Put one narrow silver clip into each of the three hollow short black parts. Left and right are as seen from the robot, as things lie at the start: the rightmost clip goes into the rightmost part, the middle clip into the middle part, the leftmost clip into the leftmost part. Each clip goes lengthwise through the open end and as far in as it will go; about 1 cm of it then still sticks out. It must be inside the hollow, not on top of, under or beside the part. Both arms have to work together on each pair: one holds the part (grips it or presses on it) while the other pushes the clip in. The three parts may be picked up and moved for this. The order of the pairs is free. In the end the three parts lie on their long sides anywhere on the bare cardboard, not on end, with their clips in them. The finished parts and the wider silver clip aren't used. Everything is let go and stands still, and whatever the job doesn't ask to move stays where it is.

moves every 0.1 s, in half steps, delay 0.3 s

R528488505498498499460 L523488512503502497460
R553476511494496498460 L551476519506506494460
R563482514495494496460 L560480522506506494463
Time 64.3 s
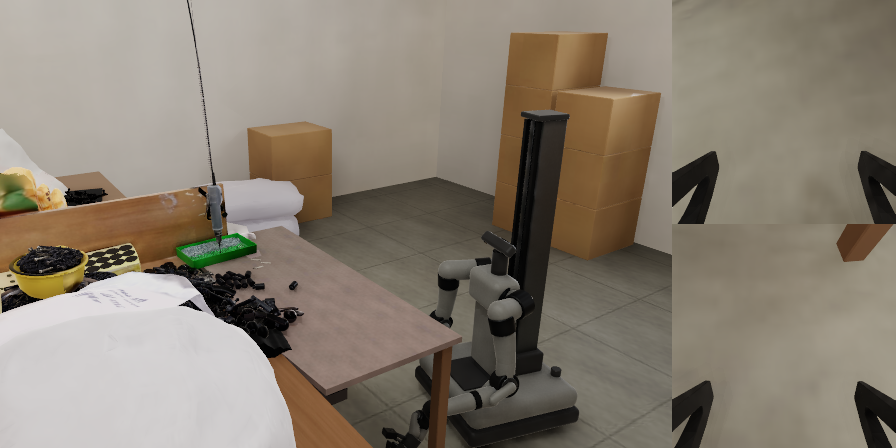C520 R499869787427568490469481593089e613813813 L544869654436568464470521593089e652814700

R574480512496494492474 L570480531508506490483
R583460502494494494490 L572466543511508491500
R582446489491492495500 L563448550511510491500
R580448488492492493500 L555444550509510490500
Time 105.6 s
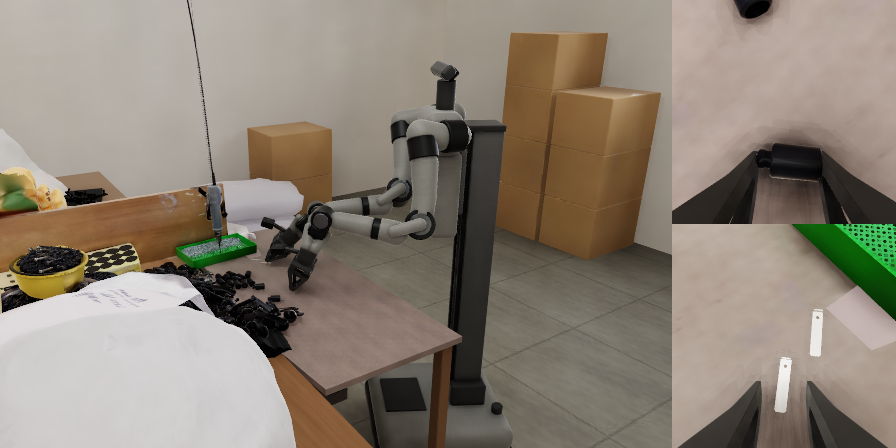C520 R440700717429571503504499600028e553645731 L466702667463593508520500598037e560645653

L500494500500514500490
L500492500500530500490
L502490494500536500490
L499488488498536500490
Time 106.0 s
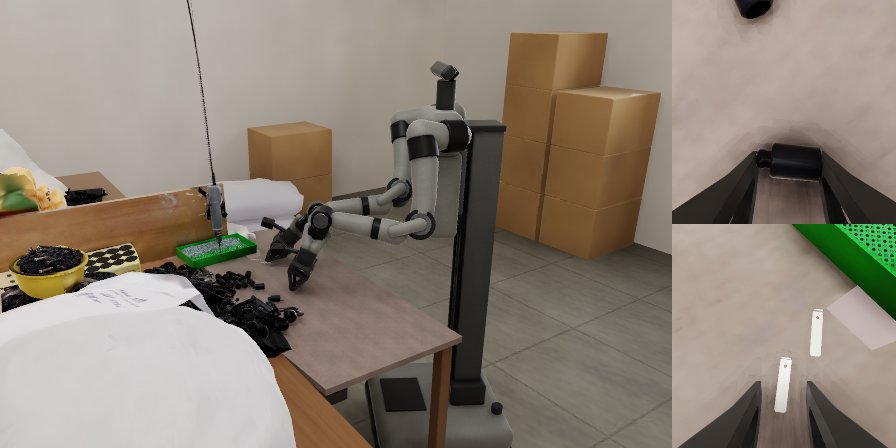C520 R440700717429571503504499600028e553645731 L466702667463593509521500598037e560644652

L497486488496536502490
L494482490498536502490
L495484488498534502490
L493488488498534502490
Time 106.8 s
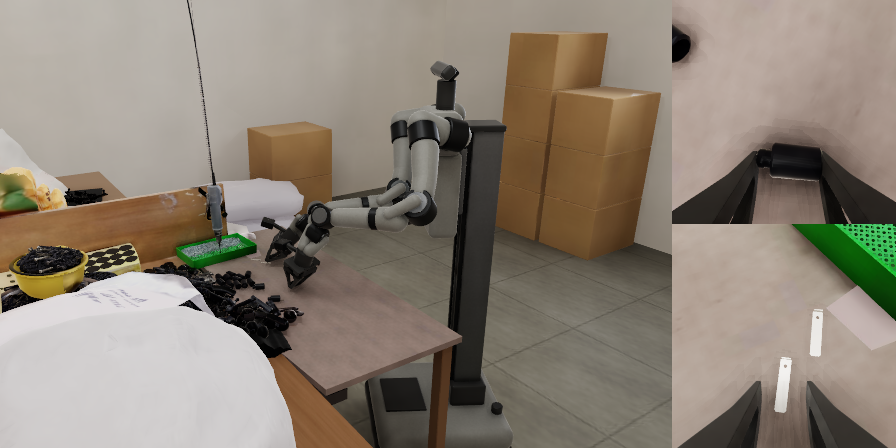C520 R440700717429571503504499600028e553645731 L467701668473592527567499574037e556625635

L496498496498534500490
L496498498500534502490
L498498498500520502515
L500498496500506500515
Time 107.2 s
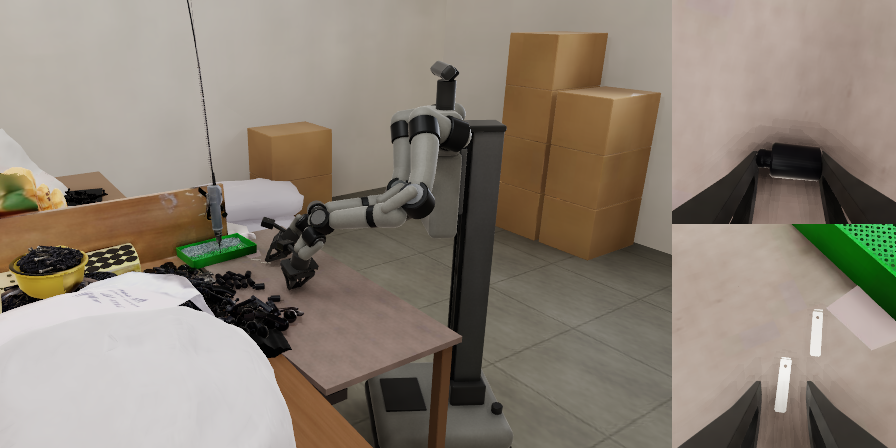C520 R440700717429571503504499600028e553645731 L467703668480593532584499554037e554620633

L500498498500500498511
hold
L498494500
L498496502
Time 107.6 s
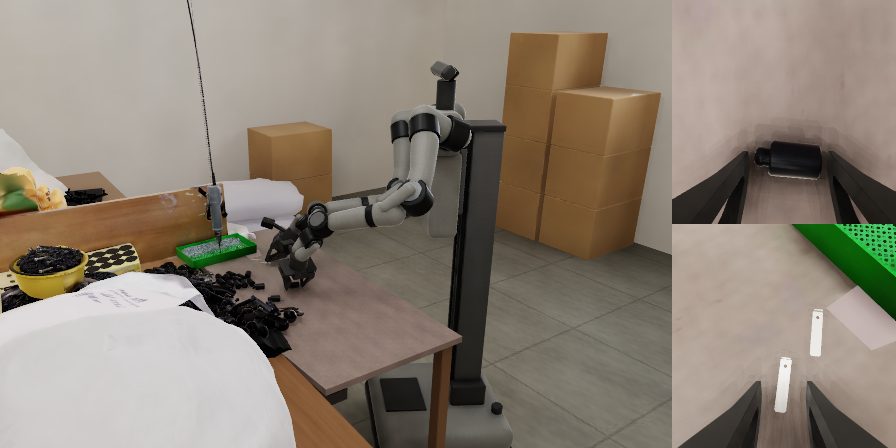C520 R440700717429571503504499600028e553645731 L467703668483592535590500544050e553618633

L498496502
L498474502
L500452500
L498458498500484502487
L498478494500468500487
L504498498500462498493
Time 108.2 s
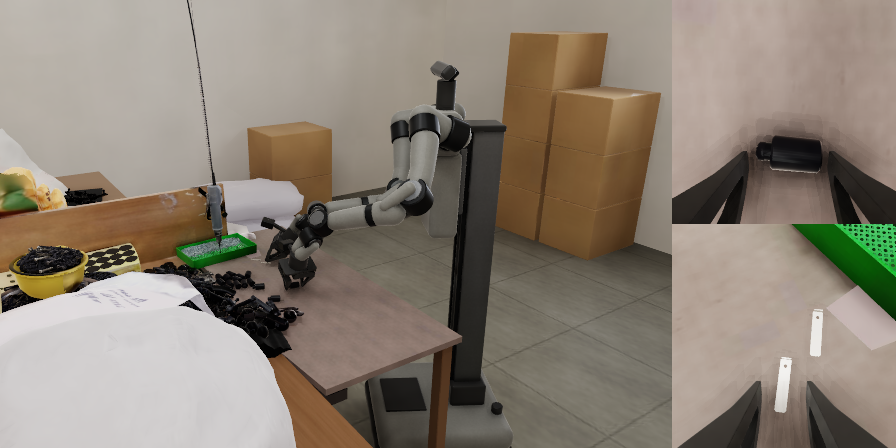C520 R440700717429571503504499600028e553645731 L467701667484593534590500544050e553618632

L506500500500462498500
L502494506502462500500
L502494510502464500500
L504498506502464498500
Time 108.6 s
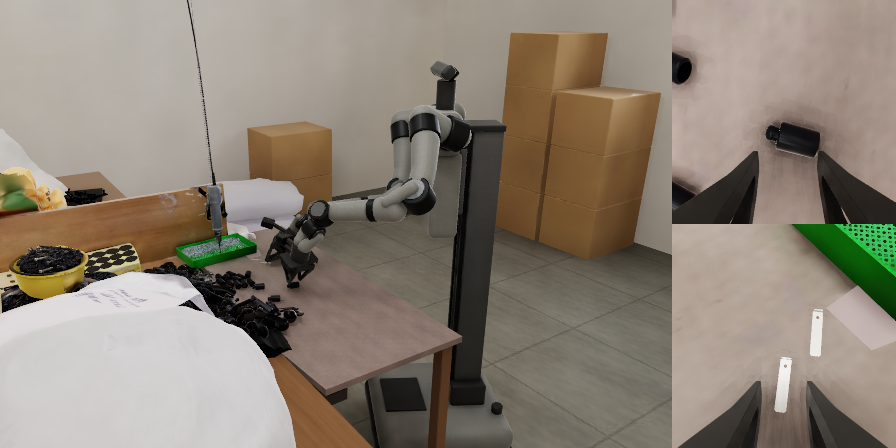C520 R440700717429571503504499600028e553645731 L467696666478593529579500561037e554617631

L504498508504462498500
L504498508502462500500
L505500512502464500500
L507500514504464498500
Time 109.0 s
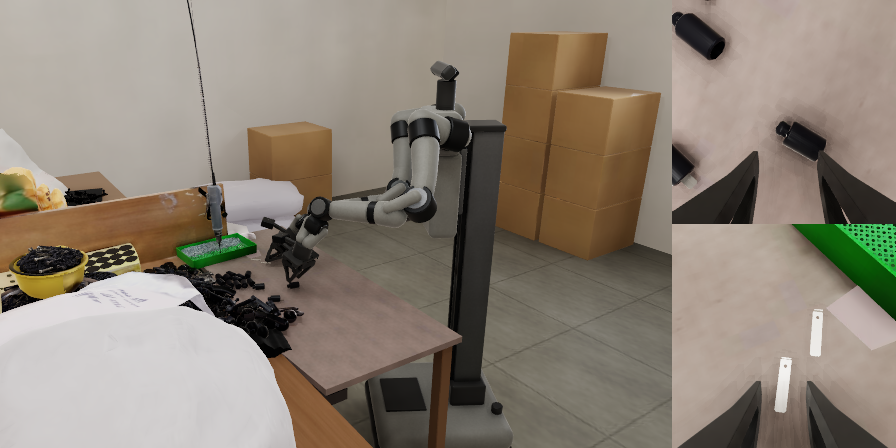C520 R440700717429571503504499600028e553645731 L466695665471593522563501578037e556623633

L505498512504462498500
L503498514504462498500
L503500516506464498500e502552574
L503498514506464498500e500548582
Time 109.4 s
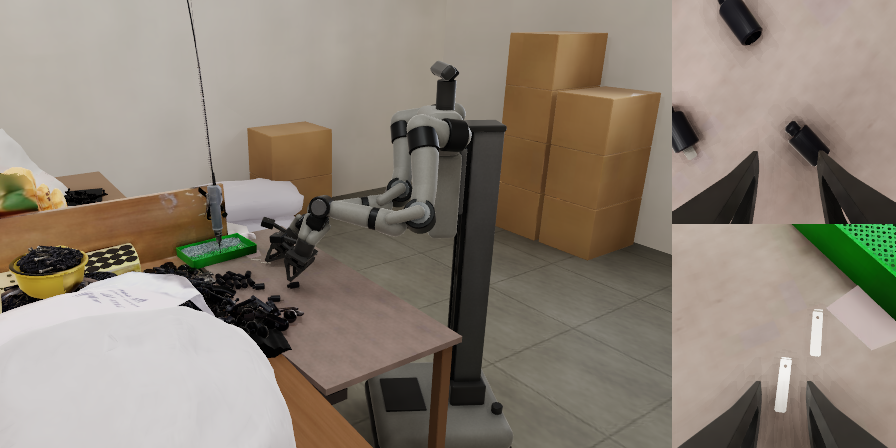C520 R440700717429571503504499600028e553645731 L466693665465593513539502592037e558634640

L502496510504462498500
L499498512502462500500
L499500512504462500500
L502504508504462500500
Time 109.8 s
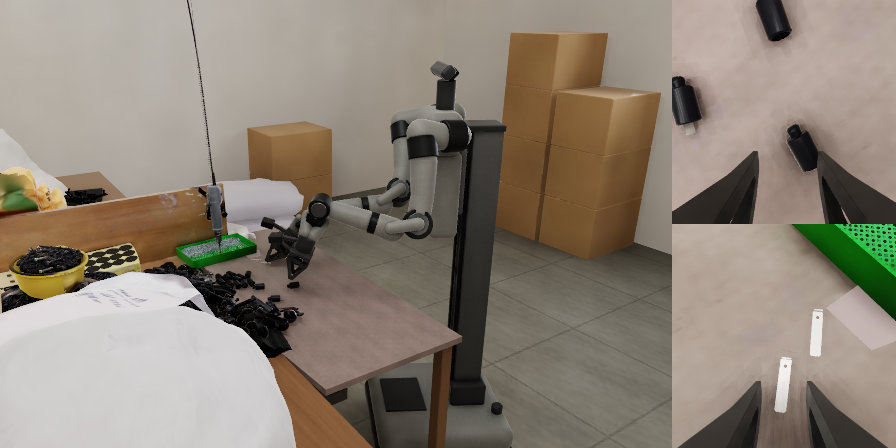C520 R440700717429571503504499600028e553645731 L465692665463593503510500599037e558646657

L502506506502462498500
L504508510504462498500
L502508510504462500500
L504512510504478500500
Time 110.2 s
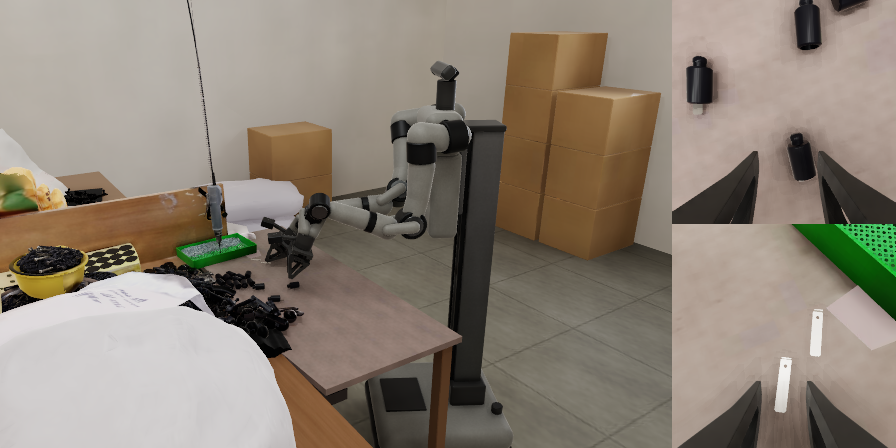C520 R440700717429571503504499600028e553645731 L464692665462592493483501599037e556651676

L508514510504492500500
L510516502
L512520501e507500518
L510516500e505498522
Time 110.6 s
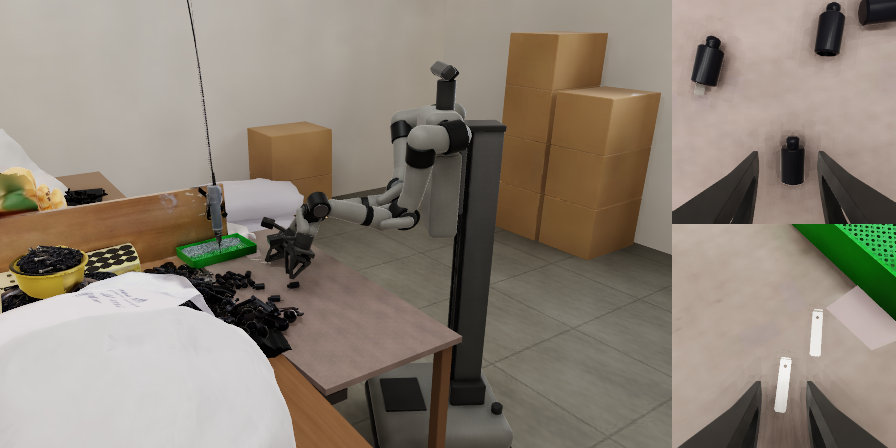C520 R440700717429571503504499600028e553645731 L464692666464592486464500593037e553650692

L508510506
L502502506
hold
hold
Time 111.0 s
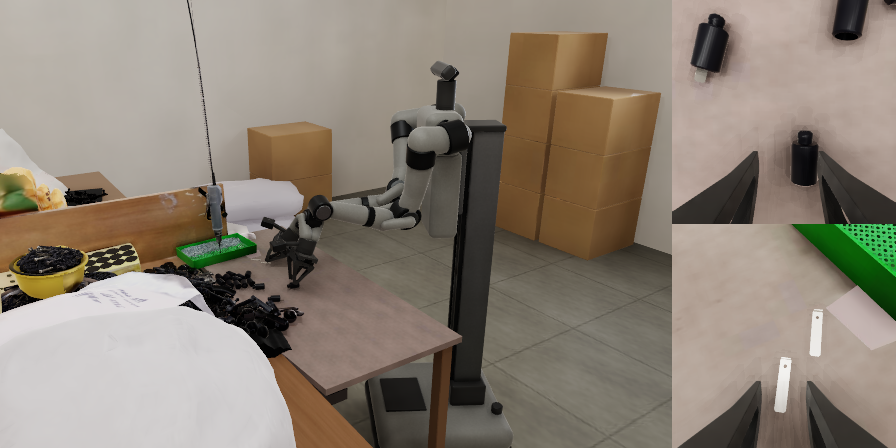C520 R440700717429571503504499600028e553645731 L466696665466593486463501593037e555651694

hold
R502502500500500502494 L498508510500502500500
R504506500500500500494 L495516520500506500500
R506510500 L497520518
R504508498 L502522506
R504508500 L504520500e499494516
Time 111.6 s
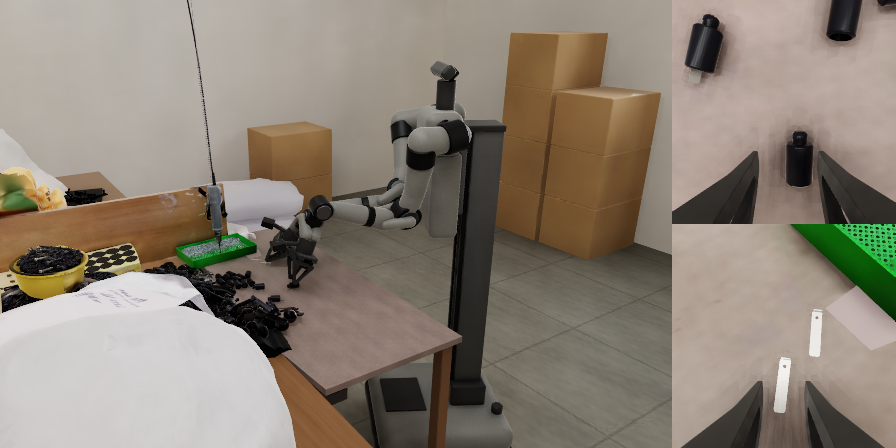C520 R440701717429570503504499600024e553645731 L466697667464592486464500593037e555651695

R506510502 L504518498e497494520
R510510502 L502514506
R512508501 L500512506
R510506500500500500484 L502506502500500498462
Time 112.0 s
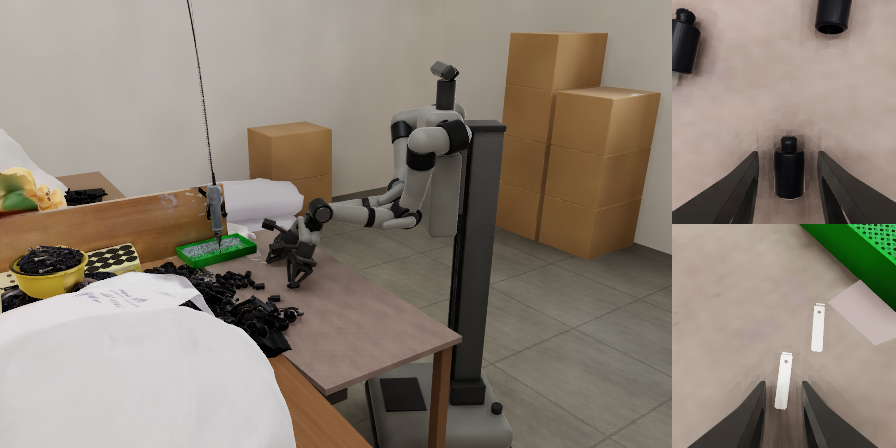C520 R441702717429570503503499600022e553645731 L465701668464592486466501594037e555651696

R508506500500500500484 L504504500500500498462
R506506502500500498495 L502502498500500498477
R504504504 L502500500500500498482
R504504504 L504502500500500498481
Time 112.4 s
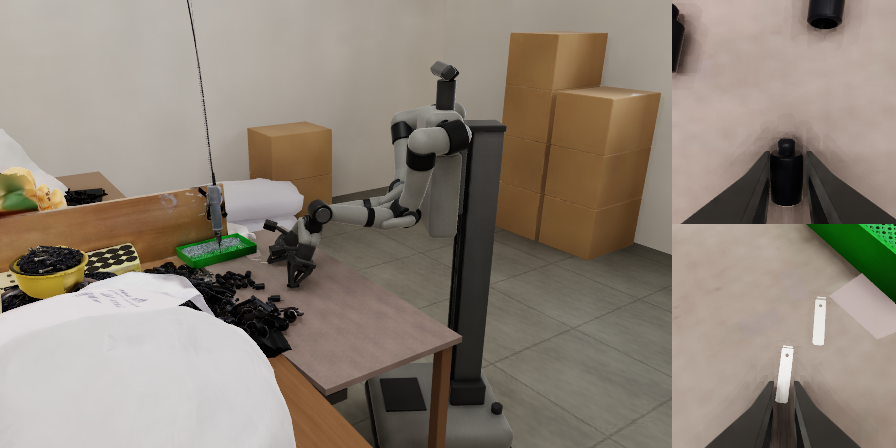C520 R442702717428570503503500600009e554646731 L465702669464592487466500594020e555651698

R504504504 L504504498500500498481
R504490510486496493506 L496480506514496501490
R501476516473490487500 L487458513526494503490
R502462510469486486500 L471456525530494505490
R500452498469486488500 L450454536530494509490
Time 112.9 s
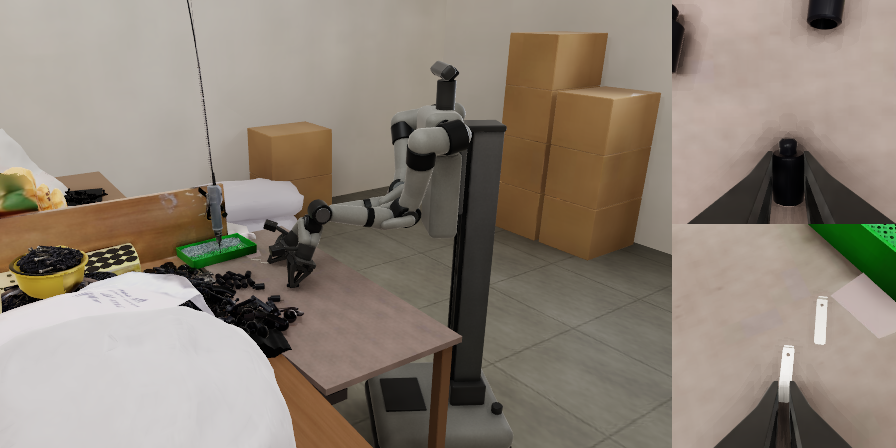C520 R442702717429571501503502600007e555646732 L465702669464593488466499594019e554650698

R499446484466486492500 L448464543532494508490
R503450480466486490500 L450472546534496506490
R509462472467486488500 L448476543532496506490
R508464468466488490500e481496523 L446476543532494508490
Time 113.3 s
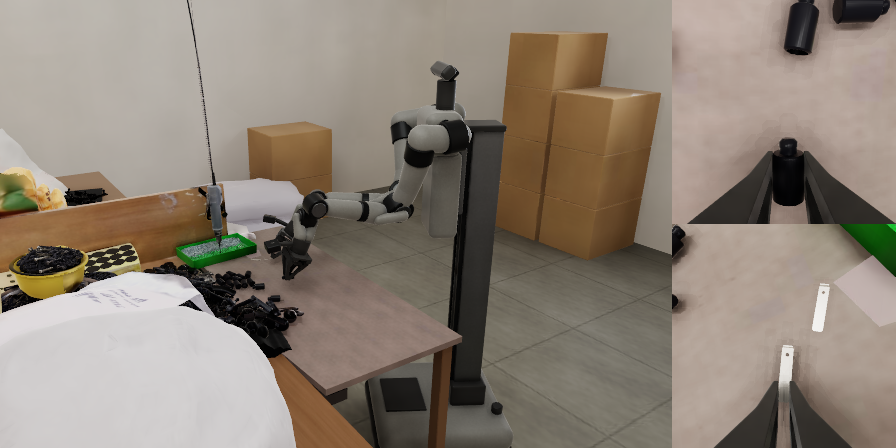C520 R445699718438576481496521598007e555648734 L461696671462593501461483591019e549647699

R508464464466486490500e481496523 L442478547532494510490
R509470470468486490500 L442480545530494509490
R508472466468486490500 L442480545530496509490
R510476462470488491500 L446478539528496509490
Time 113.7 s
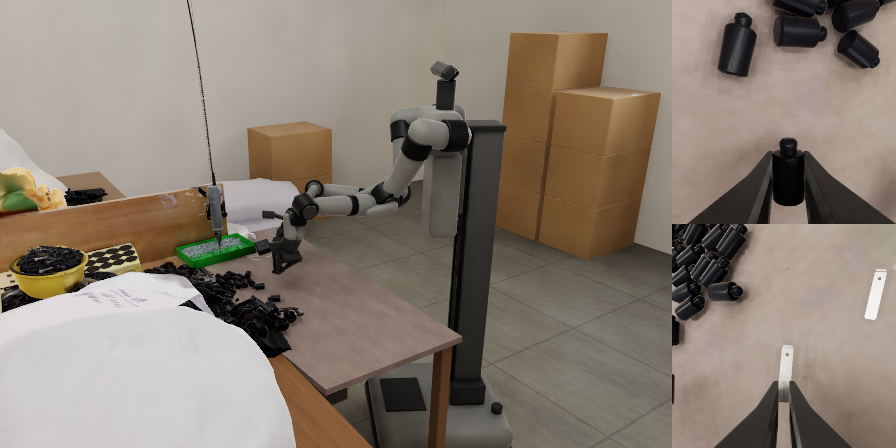C520 R448693712449574456490546588007e552648737 L452695679460590520458463583019e540639701

R503482472480492493500 L461480526518498507490
R501486476484492495500 L469482519514496505490
R499484474482492495500 L473488519514496505490
R497484478484492495500 L477490515512496505490e493492482
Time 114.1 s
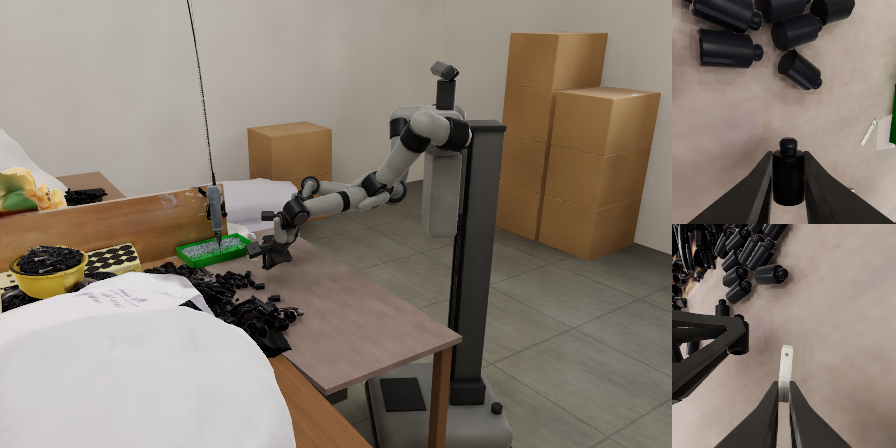C520 R451689706460565436488566575007e549647740 L442694688456581538457444570019e532630699

R497488482488494497500e483492519 L480488509510498504490e495496482
R497486482488494497500e487494517 L488498497504498502490
R490494492 L490494498
R482494493 L492492496
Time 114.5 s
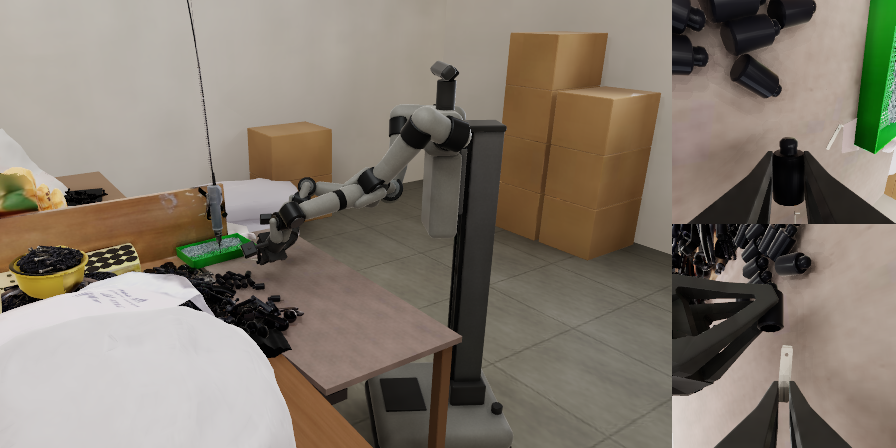C520 R452688702467559427488574566007e546645742 L438692694453575546457435562019e529626697

R481492489 L494492494
R480492491 L494492494
R486490493 L496494494
R490486494 L496494494
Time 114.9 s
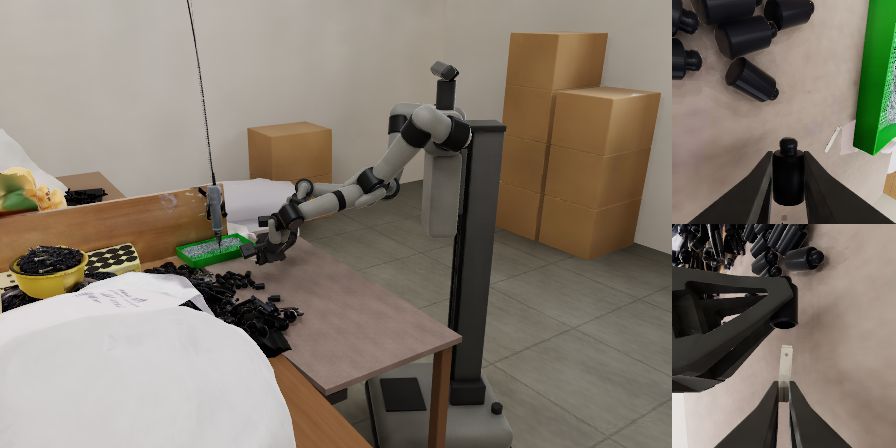C520 R452689700470558424488577563007e543644744 L437693694453575546457434562019e529626695

R492486494 L496496498
R492486494 L498496498
R492488494 L498496496
R492488494
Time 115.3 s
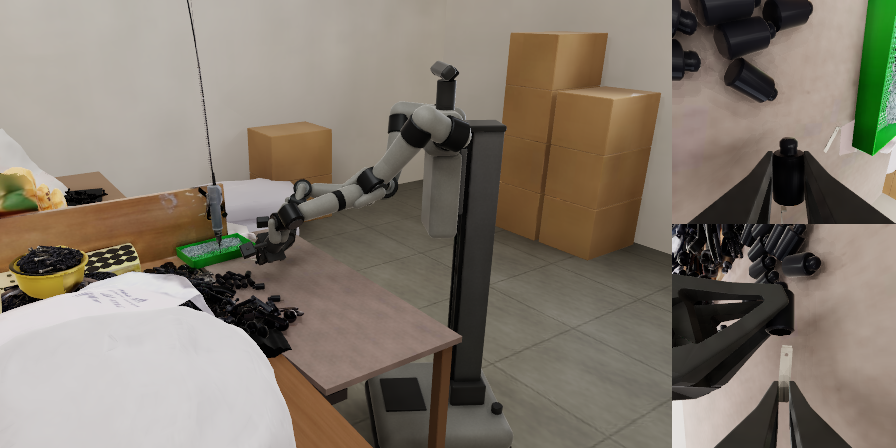C520 R451689700470558424488576563007e542643744 L437693694452575546457434562019e529626695

R492490496
R496494496
hold
hold
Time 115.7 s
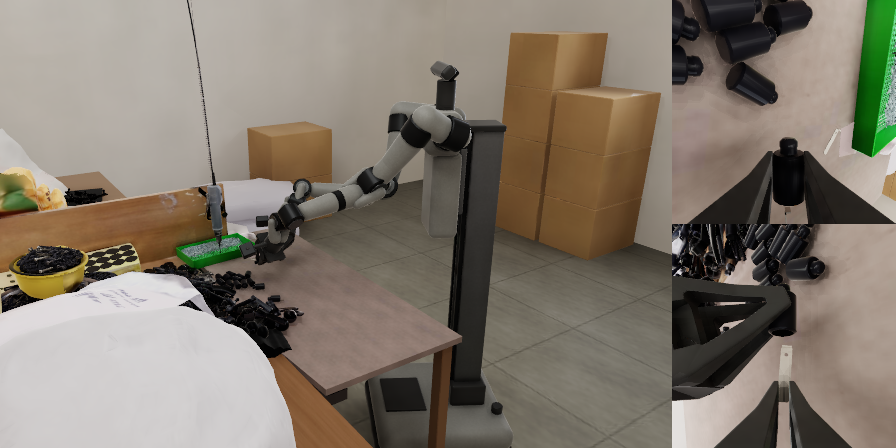C520 R450688700469557424487577563007e542643744 L437692694452575546457434562019e529626695

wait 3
R496498498
R494498496
R492496498
R492496500
R494496500
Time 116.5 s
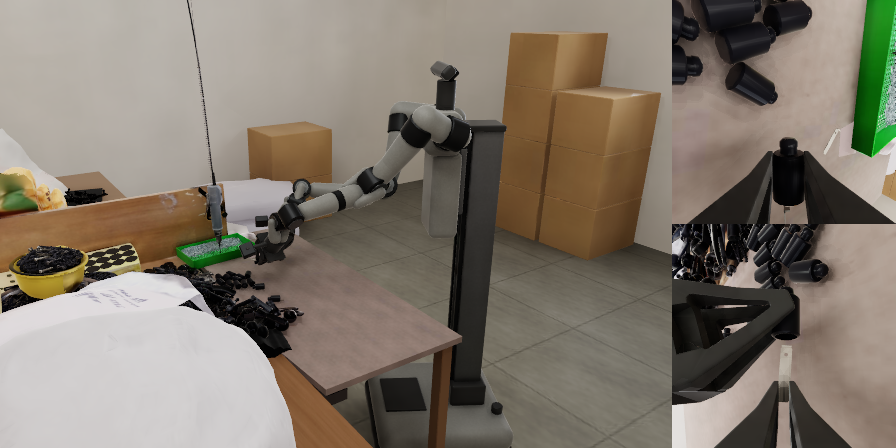C520 R450688699469557424487577563007e541643744 L437692694452575546457434562019e529626695

R496496500
R494496500
R492498500
R490498498
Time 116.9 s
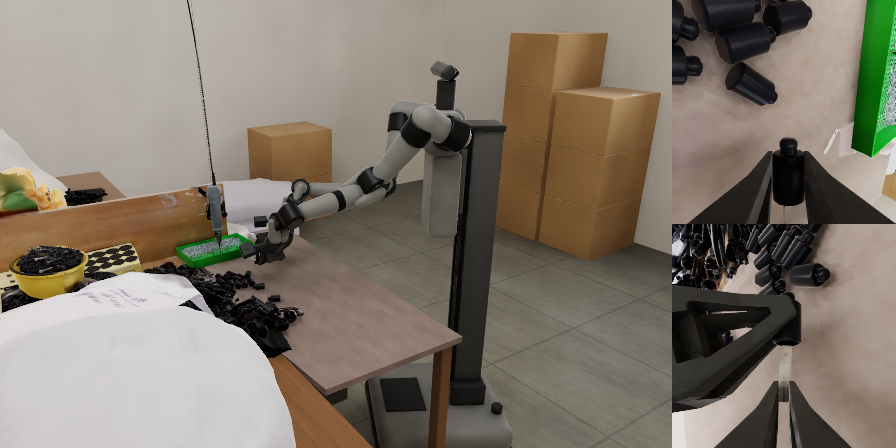C520 R449688698469557424487577563007e540642744 L437692694452575546457434562019e529626695

R488498497e489492511
R492496498e493496512
R496496504
R498500504
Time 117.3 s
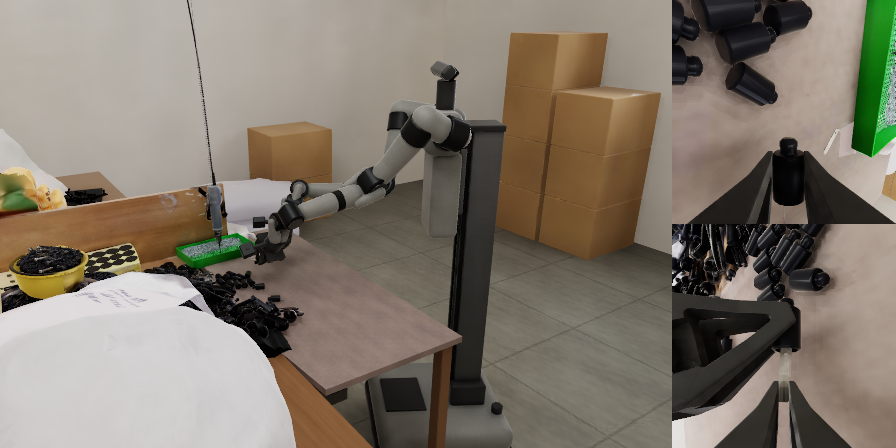C520 R447689698469557424487577563007e539641744 L437692694452575546457434562019e529626695

L500496502
L500496502
R500496504
R500498504
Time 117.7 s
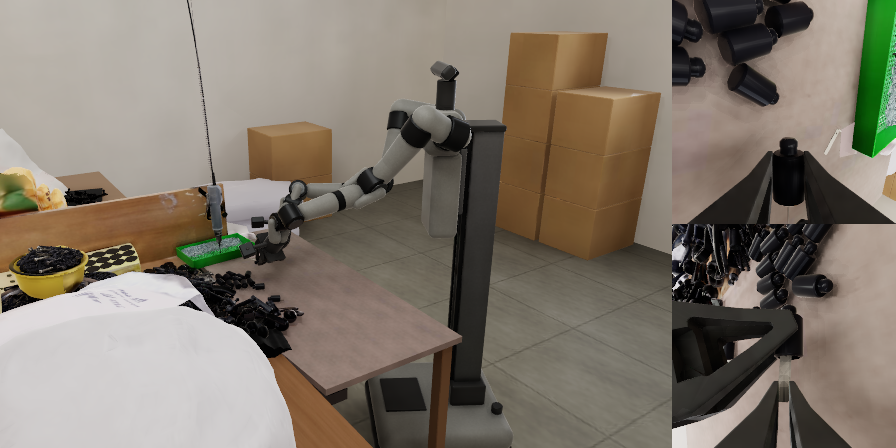C520 R446688697469557424487577563007e538640745 L437692693452575546457434562019e529626695

hold
hold
hold
hold
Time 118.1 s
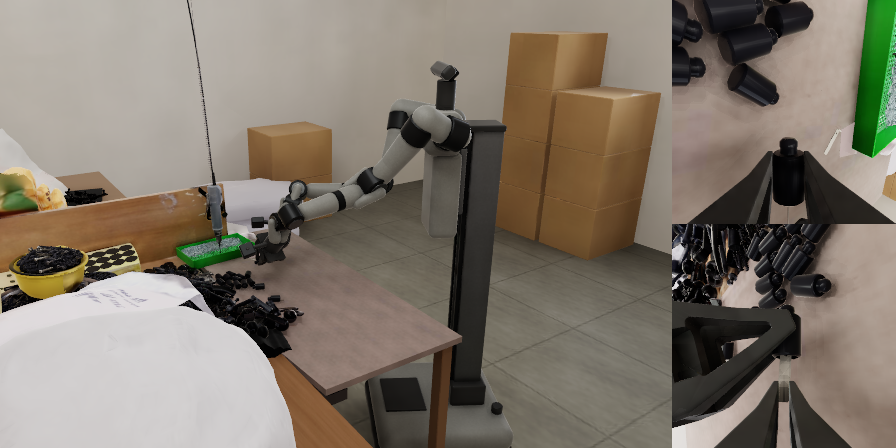C520 R446689698469557424487577563006e538640745 L437692693452575546457434562019e529626695

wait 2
R494500496498506510500
R488502491495512518500
R496506490493508512500
R498506492494508508500
R491500490493510512500
R491502486493510512500
R493506488496510510500
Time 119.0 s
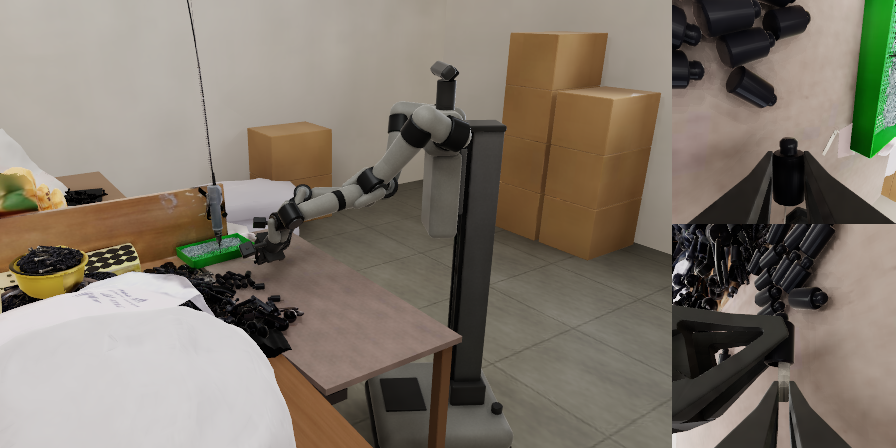C520 R445690697460553425484577562006e543644744 L436692693452574546457434562019e529626695

R493502488496510508500
R496498490498504504500
R498498494e500500506
R498498496
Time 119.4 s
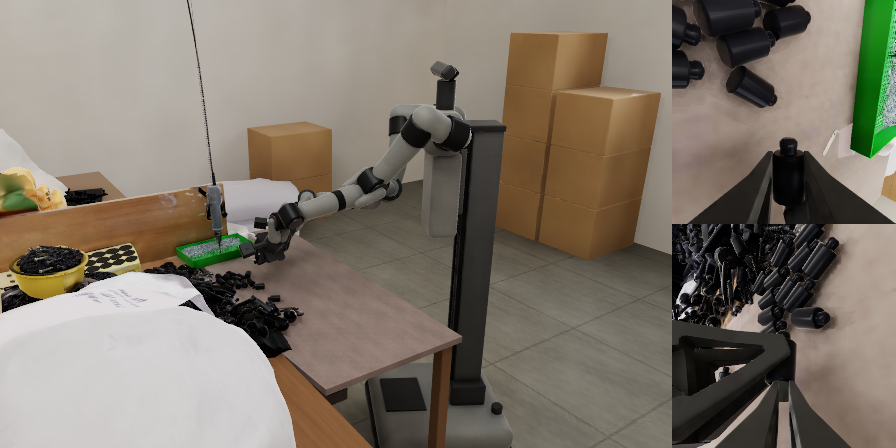C520 R442690696451547427482577561006e546645742 L436692693451574546457434562019e529626695

R500498496
R500498496
R500498496
R500498496
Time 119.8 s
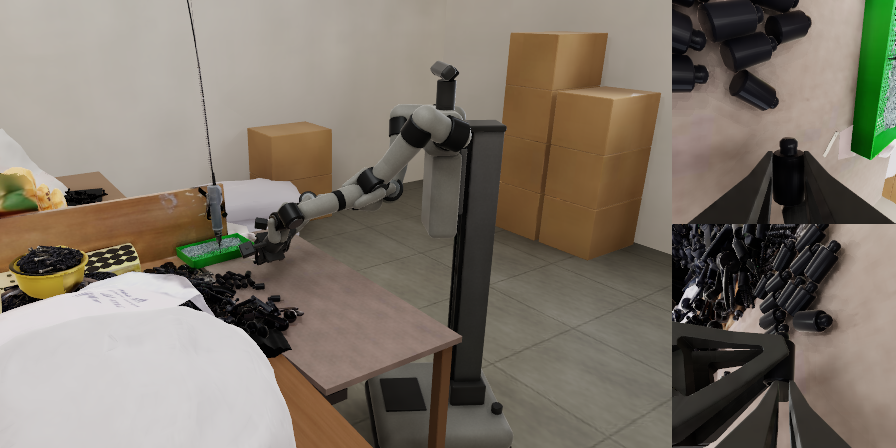C520 R442690695449546427482577561006e546646742 L436692692451574545457434562019e529626695

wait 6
R500498498500500500518
R500498498500500500518
R500498498498500500512
R500496498
hold
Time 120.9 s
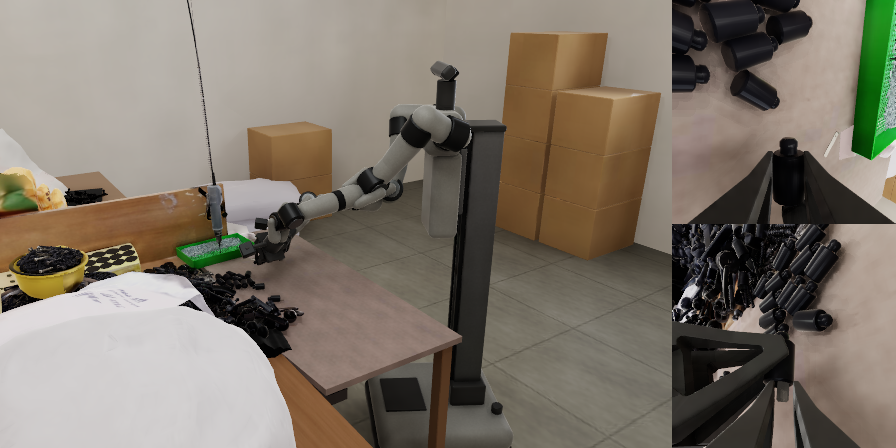C520 R442690695449546427482577561016e546646742 L436692692451575545457434562019e529626695

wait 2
R514494505 L494498498
R527492513 L490500496
R517492527514506503506 L502498464484506499490
R496500542530512503506 L514494427468512500490
